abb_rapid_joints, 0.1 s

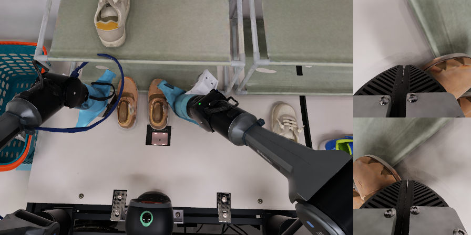R joints 39 104 -59 0 20 78, 325 -9 183, 38 32 -87, -50 -72 -48, 0. L joints -19 95 -53 -6 38 -74, 319 173 179, 23 -14 -96, 84 -47 26, 0. Camera 88 -18 846, 29 0 -96, 3 -100 0
T_ROB_R: MoveAbsJ [39.3,104.2,-59.3,-0.3,20.4,78.0], vmax, fine, tool0;
T_ROB_R: g_MoveTo 0.0;
T_ROB_L: MoveAbsJ [-18.8,95.4,-53.1,-5.9,37.8,-73.7], vmax, fine, tool0;
T_ROB_L: g_MoveTo 0.0;

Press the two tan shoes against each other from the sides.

T_ROB_R: MoveAbsJ [41.7,106.9,-62.9,-3.2,21.5,81.9], vmax, fine, tool0;
T_ROB_L: MoveAbsJ [-22.1,96.4,-54.4,-4.2,38.0,-77.0], vmax, fine, tool0;
